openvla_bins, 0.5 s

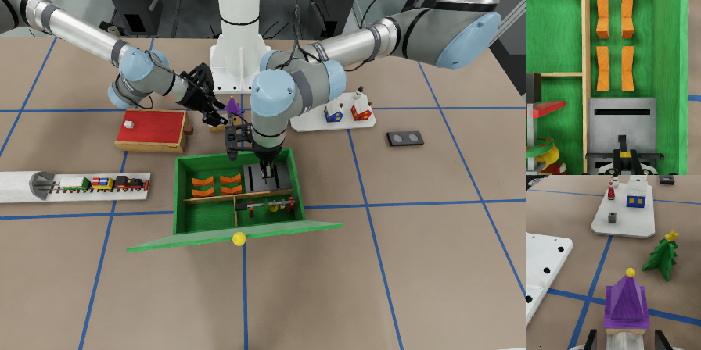R -134 -209 799, 58 19 79, 24 89 -39, 66. L 5 -20 679, -4 42 91, -11 -90 41, 14. Camera 707, 5 -42 -91

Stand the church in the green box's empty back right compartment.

131 129 132 128 128 128 192 128 128 128 128 128 128 0
